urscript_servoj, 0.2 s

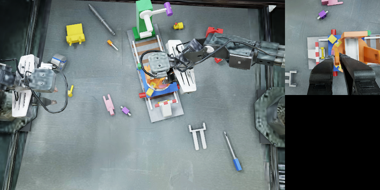R joints -18 -1 20 24 47 -47, 69 -49 149, -15 47 -87, 96 29 0, 7. L joints -9 -48 42 5 65 -11, -14 253 219, 0 -49 -87, 100 1 -1, 25. Camera -184 7 948, 25 1 -97, 5 -100 1
servoj([-0.3166, -0.0142, 0.3567, 0.4106, 0.8131, -0.8188]) # right
rq_move(229) # right
servoj([-0.1492, -0.8321, 0.7311, 0.0936, 1.1383, -0.2001]) # left
rq_move(158) # left

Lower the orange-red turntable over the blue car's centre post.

servoj([-0.3169, -0.0108, 0.3688, 0.4164, 0.7967, -0.8247]) # right
rq_move(255) # right
rq_move(160) # left
